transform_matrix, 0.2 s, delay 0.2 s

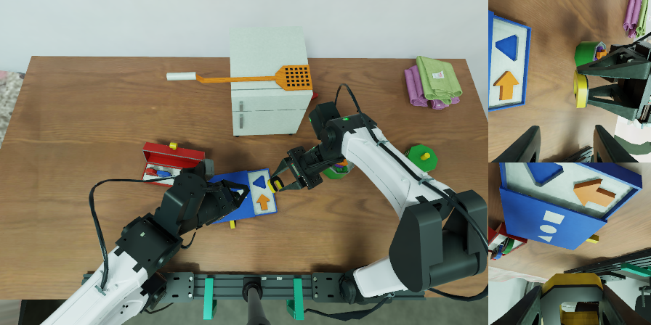R 257 -68 133, -23 63 -74, -87 -48 -14, 35. L 214 36 185, 46 -68 -57, 20 -55 81, 35. Camera 67 33 794, 34 -1 -94, 0 -100 1
right matrix: 0.438 -0.869 -0.230 0.257 -0.612 -0.476 0.632 -0.068 -0.658 -0.136 -0.740 0.133; gripper: 0.035
left matrix: 0.869 0.195 0.456 0.214 0.482 -0.548 -0.684 0.036 0.116 0.814 -0.570 0.185; gripper: 0.035

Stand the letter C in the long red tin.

right matrix: 0.386 -0.878 -0.283 0.253 -0.555 -0.466 0.689 -0.028 -0.737 -0.109 -0.667 0.144; gripper: 0.029
left matrix: 0.867 0.186 0.463 0.214 0.483 -0.546 -0.684 0.037 0.125 0.816 -0.564 0.187; gripper: 0.036
